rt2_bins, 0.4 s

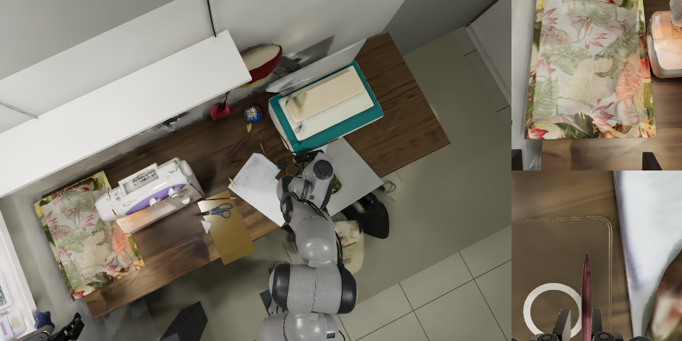R 443 -596 39, 0 0 -100, -21 -98 0, 19. L 344 358 383, 44 -1 -90, 0 -100 1, 88. Camera 422 -338 1489, 10 -5 -99, -41 -91 0

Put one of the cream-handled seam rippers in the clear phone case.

0 145 171 140 127 129 145 169 128 128 128 128 128 128 0
